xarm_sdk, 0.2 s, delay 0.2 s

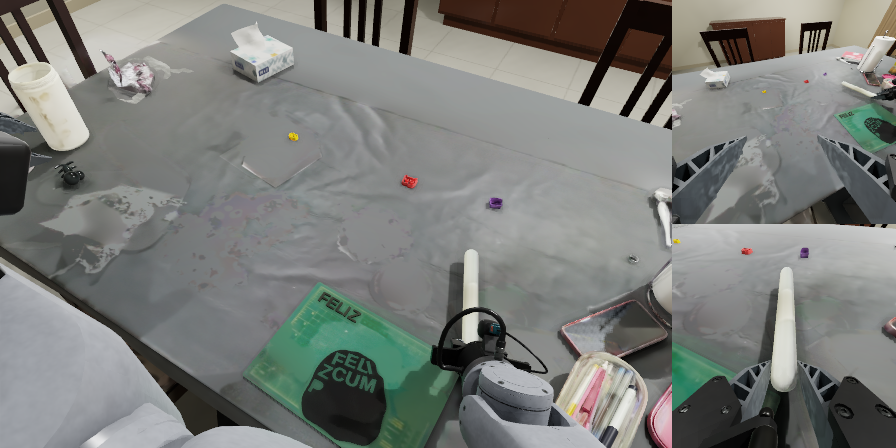R 419 -264 27, 67 21 -71, 29 -96 0, 26. L 254 398 311, 75 -31 -59, -40 -92 -2, 83. Camera 26 -221 714, 58 31 -76, 48 -88 0
right.set_servo_cartesian([419.4, -264.0, 27.3, -179.7, -44.6, 16.6])
right.set_gripper_position(267)
left.set_servo_cartesian([254.5, 398.0, 311.3, -178.2, -53.8, -24.7])
left.set_gripper_position(850)

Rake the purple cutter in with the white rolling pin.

right.set_servo_cartesian([476.7, -277.8, 56.7, -180.1, -45.0, 17.7])
right.set_gripper_position(0)
